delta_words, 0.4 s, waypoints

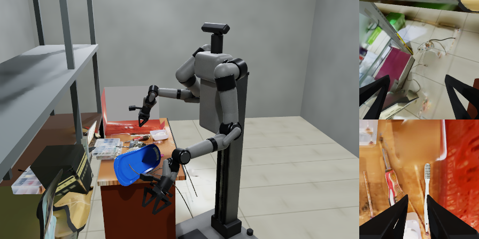R -258 745 1947, -37 93 -4, -10 1 99, 30. L -118 757 1054, -53 67 -52, -53 22 82, 89. Base. Camera 836, 0 34 94, 100 0 0

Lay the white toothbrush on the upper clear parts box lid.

R right 7 down 13 away 19 tipaway 1 tipright 2 close 1 L right 0 tipaway 0 B500500500
